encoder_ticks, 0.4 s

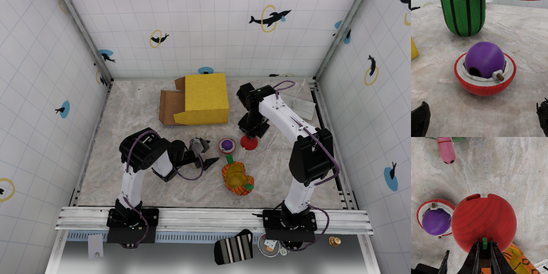R joints 27 104 91 -78 0 62, 300 -163 146, -1 0 -100, -60 -80 1, 9. L joints -37 121 28 77 27 7, 288 -4 39, 41 -87 -27, -90 -43 1, 91. Camera -165 -14 946, 50 4 -87, 2 -100 -3
2356,3228,3084,1161,2048,2758,9,1621,3430,2362,2919,2358,2125,91

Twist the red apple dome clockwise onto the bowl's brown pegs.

2437,3309,3193,1135,2043,2858,0,1621,3430,2362,2919,2358,2125,92
